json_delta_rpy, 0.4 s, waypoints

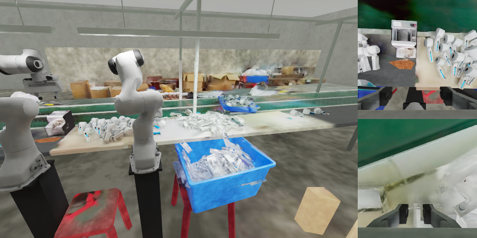R 534 -359 16, -18 5 -98, -31 -95 1, 22. L 336 298 314, 1 -2 -100, 3 -100 2, 78. Camera -804 -339 559, 91 -19 -37, -20 -98 0

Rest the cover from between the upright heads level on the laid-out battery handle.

{"right": {"position": {"x": 0.5, "y": 0.3, "z": -2.4}, "rotation": {"roll": 0.5, "pitch": -0.2, "yaw": -0.4}, "grip": 0.10}}
